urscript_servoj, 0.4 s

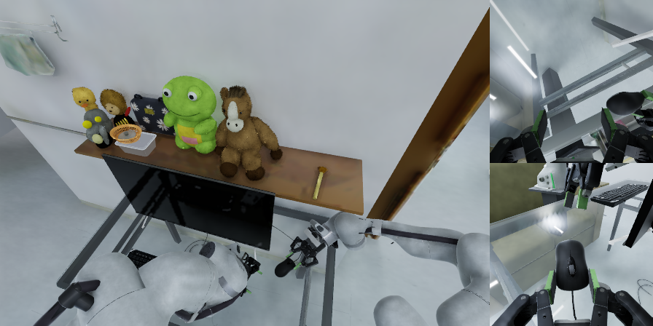R joints 110 -78 -119 -132 -14 130 -112, 367 -158 47, -43 84 -34, 89 46 2, 50. L joints -81 9 27 -148 -87 161 -19, 287 16 73, 0 -44 -90, 74 -60 30, 78. Camera -76 39 1141, 70 -2 -71, -6 -100 -3
servoj([1.9277, -1.3661, -2.0839, -2.2953, -0.2493, 2.2665, -1.9581]) # right
rq_move(108) # right
servoj([-1.4168, 0.1620, 0.4746, -2.5881, -1.5147, 2.8061, -0.3358]) # left
rq_move(27) # left

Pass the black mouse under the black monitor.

servoj([1.9242, -1.3574, -2.0575, -2.2441, -0.2012, 2.3724, -1.8890]) # right
rq_move(224) # right
servoj([-1.4226, 0.1272, 0.4632, -2.6155, -1.7017, 2.8578, -0.3780]) # left
